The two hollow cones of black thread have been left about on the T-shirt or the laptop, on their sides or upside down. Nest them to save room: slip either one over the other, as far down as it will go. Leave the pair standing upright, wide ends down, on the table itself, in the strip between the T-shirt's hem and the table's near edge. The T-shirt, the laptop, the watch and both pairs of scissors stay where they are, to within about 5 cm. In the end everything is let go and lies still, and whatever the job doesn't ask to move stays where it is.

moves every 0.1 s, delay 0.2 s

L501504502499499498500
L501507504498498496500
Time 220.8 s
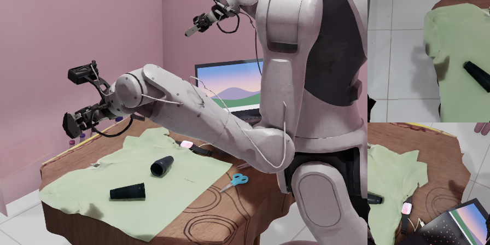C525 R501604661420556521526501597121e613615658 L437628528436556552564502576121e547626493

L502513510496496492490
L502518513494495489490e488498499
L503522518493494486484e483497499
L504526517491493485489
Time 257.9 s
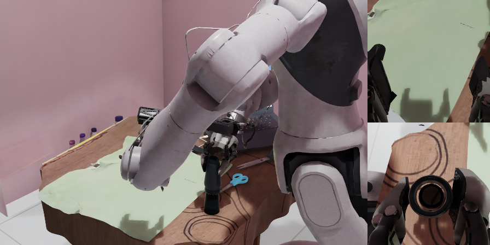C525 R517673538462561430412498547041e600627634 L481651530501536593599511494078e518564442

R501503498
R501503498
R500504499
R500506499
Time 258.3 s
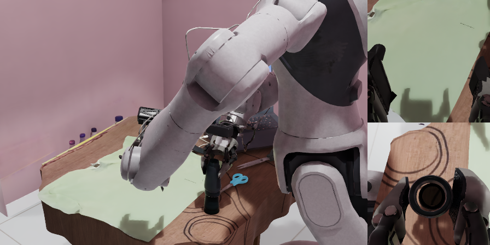C525 R517675538462561430412498547041e600627634 L481651530501536593599511494078e518564442

R501506499
R501506498
R501506498
R501504499
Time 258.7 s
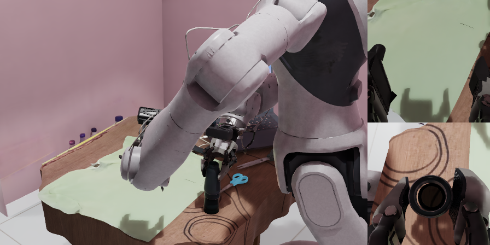C525 R517678538462561430412498547041e600628634 L481651530501536593599511494078e518564442

R501504499
R500505499
R501507499
R500500500
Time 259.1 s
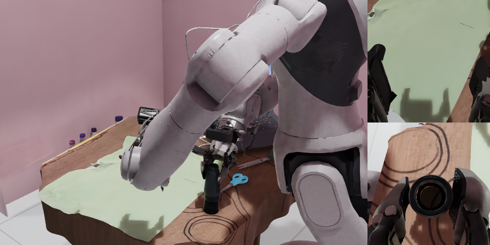C525 R517679537462560430412498547040e600628633 L481651530501536593599511494078e518564442

R500500500500500500490
hold
hold
hold
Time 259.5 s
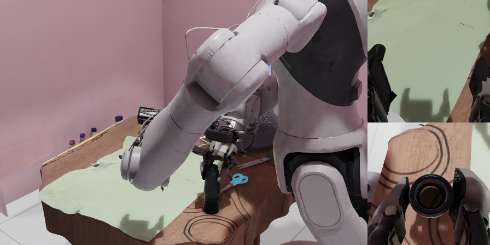C525 R517679537462560430411498547040e600628633 L481651530501536593599511494078e518564442

hold
R500500500500500500532
R500500500500500500532
R500500500500500500525
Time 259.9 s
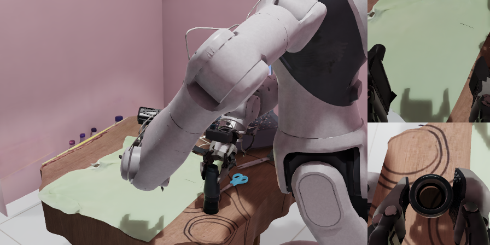C525 R517679537462560430412498547043e600628633 L481651530501536593599511494078e518564442

R500500500500500500507
hold
hold
hold
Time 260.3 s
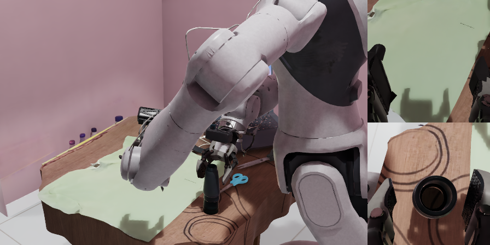C525 R517679537462560430412498547071e600628634 L481651530501536593599511494078e518564442

R502495504
R504490508
R507480516
R511472522
R511466524
R512463524
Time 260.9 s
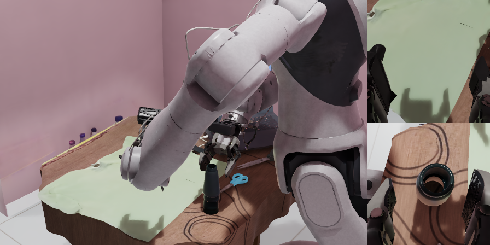C525 R519673541462560430411498546071e602626637 L481651530501536593599511494078e518564442

R508470518
R505480512
R502491506
R500497502
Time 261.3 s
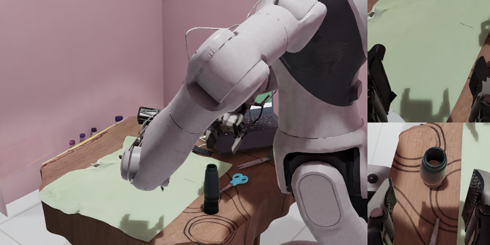C525 R523661549462560430411498546071e607623645 L481651530501536593599511494078e518564442

hold
hold
hold
hold
